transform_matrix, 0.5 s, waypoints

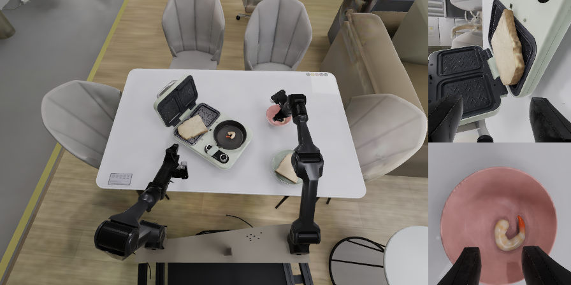R 563 -274 93, 36 0 -93, 55 -81 21, 33. L 319 222 152, 91 -20 -35, -34 7 -94, 54. Camera -102 28 1035, 47 3 -88, 3 -100 -2
right matrix: 0.756 0.545 0.362 0.563 0.585 -0.811 0.000 -0.274 0.293 0.212 -0.932 0.093; gripper: 0.033
left matrix: -0.215 -0.344 0.914 0.319 -0.977 0.073 -0.203 0.222 0.003 -0.936 -0.352 0.152; gripper: 0.054

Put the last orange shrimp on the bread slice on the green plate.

right matrix: 0.761 0.540 0.359 0.567 0.582 -0.813 -0.010 -0.279 0.287 0.217 -0.933 0.088; gripper: 0.034
left matrix: -0.217 -0.344 0.914 0.318 -0.976 0.073 -0.204 0.222 0.003 -0.936 -0.352 0.152; gripper: 0.055
